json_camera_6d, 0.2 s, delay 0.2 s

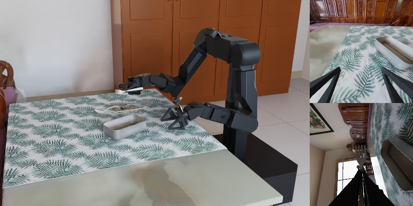R -154 -66 1888, -45 35 -82, 14 93 33, 7. L 57 100 1710, -88 43 -18, -35 -34 87, 99. Camera 782, 0 -94 -34
{"right": {"position": [-0.154, -0.066, 1.888], "rotation": [-0.882, -0.029, 0.470, 0.142, 0.935, 0.325], "gripper": 0.007}, "left": {"position": [0.057, 0.100, 1.710], "rotation": [-0.313, -0.835, -0.453, -0.347, -0.343, 0.873], "gripper": 0.099}}

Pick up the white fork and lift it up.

{"right": {"position": [-0.154, -0.066, 1.888], "rotation": [-0.882, -0.029, 0.470, 0.143, 0.935, 0.325], "gripper": 0.000}, "left": {"position": [0.043, 0.084, 1.725], "rotation": [-0.377, -0.731, -0.568, -0.267, -0.502, 0.823], "gripper": 0.044}}
